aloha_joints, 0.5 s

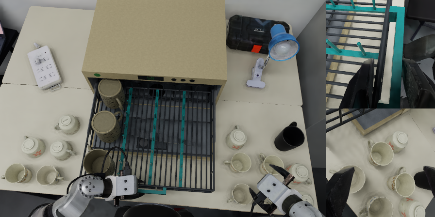R joints 30 -66 -64 -33 26 38 70, 214 -286 196, 62 34 -71, 73 -59 35, 82. L joints -20 55 3 -59 -38 68 -54, 172 54 133, 11 -77 -62, -99 -12 -3, 29. Camera 78 -20 958, 40 3 -92, 7 -100 0
[-0.354, 0.962, 0.051, -1.030, -0.662, 1.193, -0.936, 0.36, 0.515, -1.147, -1.114, -0.577, 0.460, 0.655, 1.229, 1.00]

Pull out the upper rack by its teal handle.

[-0.139, 1.314, 0.056, -1.036, -1.003, 0.806, -0.656, 0.29, 0.515, -1.147, -1.114, -0.577, 0.460, 0.655, 1.229, 1.00]
